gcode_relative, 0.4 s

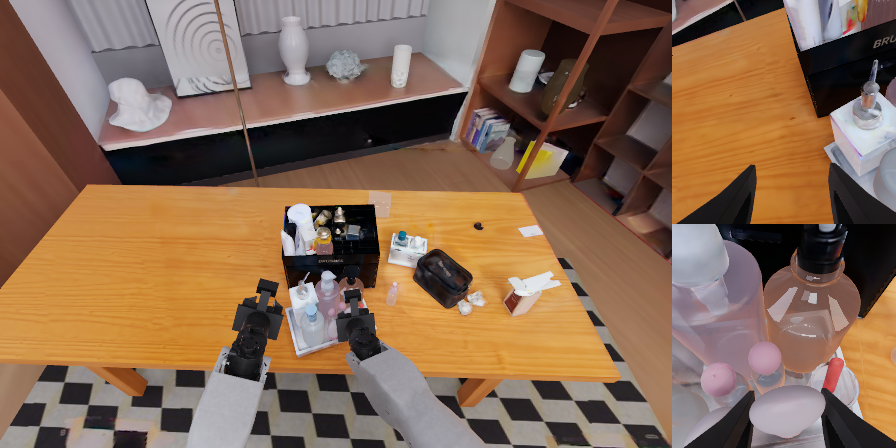R 623 24 122, 79 13 -60, 17 -98 1, 40. L 576 241 268, 87 3 -50, -12 -95 -27, 44. Base. Camera 158 61 999, 68 1 -73, 0 -100 0

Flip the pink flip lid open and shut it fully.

T1 G91 G1 X-26.4 Y-30.8 Z49.9 A13.3 B1.3 C1.2 S0.0
T2 G91 G1 X-44.8 Y-87.3 Z-16.2 A11.7 B-10.7 C-14.4 S45.7
